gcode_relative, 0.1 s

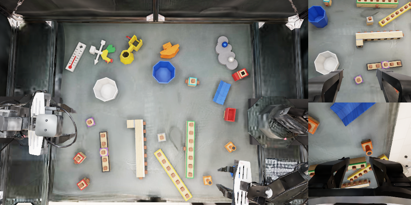R -205 -234 92, -4 33 -94, -98 16 10, 41. L -10 240 262, -1 -55 -83, -100 1 1, 55. Camera -8 10 864, 10 -1 -100, 1 -100 1

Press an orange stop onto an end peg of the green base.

T1 G91 G1 X-4.0 Y-0.3 Z-4.0 A-0.3 B-1.3 C3.6 S40.2
T2 G91 G1 X0.3 Y0.0 Z0.1 A0.0 B0.0 C0.0 S55.2
